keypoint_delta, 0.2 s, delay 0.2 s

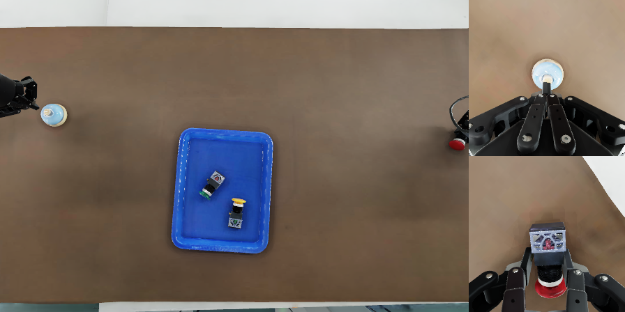R 669 842 157, 0 100 -1, 72 -1 -70, 37. L -514 771 219, 0 100 -1, 72 1 69, 1. Camera 866, 1 99 11, 100 -1 0

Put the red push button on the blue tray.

R500492500525499477471501529 L500500500497500497503500503
